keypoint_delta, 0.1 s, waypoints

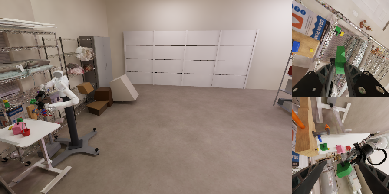R -1574 830 2070, 16 49 -86, 95 -32 -1, 83. L -1538 818 1946, -95 -26 16, 16 -87 -48, 24. Camera 1026, 0 35 94, 100 0 0

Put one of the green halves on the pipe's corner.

R504462464488506507505540523 L501501499496524515504482492
